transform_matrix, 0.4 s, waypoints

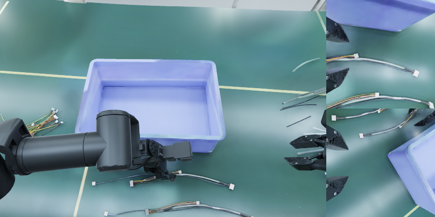R 373 -363 222, 21 37 -91, 87 -50 0, 50. L 341 -25 72, 5 -41 -91, -100 -8 -1, 50. Camera 164 -3 834, 47 3 -88, 5 -100 0
right matrix: 0.450 0.868 0.209 0.373 0.785 -0.496 0.371 -0.363 0.425 -0.003 -0.905 0.222; gripper: 0.050
left matrix: 0.066 -0.997 0.045 0.341 -0.909 -0.079 -0.408 -0.025 0.411 -0.014 -0.912 0.072; gripper: 0.050

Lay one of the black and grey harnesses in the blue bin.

right matrix: 0.449 0.869 0.207 0.373 0.786 -0.495 0.370 -0.363 0.424 -0.003 -0.906 0.222
left matrix: 0.082 -0.996 0.033 0.339 -0.908 -0.088 -0.409 -0.025 0.411 0.004 -0.912 0.019
